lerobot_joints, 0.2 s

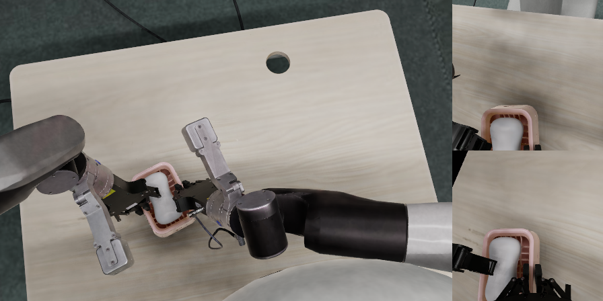R joints 35 23 -81 -95 90 14 -47, 348 89 80, 44 44 -79, 34 -89 -31, 8. L joints -85 40 132 -85 11 -30 -29, 325 168 82, -19 -34 -92, -32 91 -28, 8. Camera 147 42 1092, 25 -4 -97, -15 -99 0
{"right_j1.pos": 34.6, "right_j2.pos": 22.5, "right_j3.pos": -81.3, "right_j4.pos": -94.8, "right_j5.pos": 89.5, "right_j6.pos": 14.5, "right_j7.pos": -47.4, "right_grip.pos": 12, "left_j1.pos": -85.3, "left_j2.pos": 39.5, "left_j3.pos": 131.8, "left_j4.pos": -85.1, "left_j5.pos": 11.4, "left_j6.pos": -29.8, "left_j7.pos": -29.3, "left_grip.pos": 11}

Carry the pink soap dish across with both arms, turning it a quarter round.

{"right_j1.pos": 32.2, "right_j2.pos": 16.1, "right_j3.pos": -79.4, "right_j4.pos": -91.1, "right_j5.pos": 88.4, "right_j6.pos": 11.1, "right_j7.pos": -53.3, "right_grip.pos": 0, "left_j1.pos": -84.2, "left_j2.pos": 40.0, "left_j3.pos": 130.0, "left_j4.pos": -79.8, "left_j5.pos": 17.3, "left_j6.pos": -37.7, "left_j7.pos": -28.6, "left_grip.pos": 0}
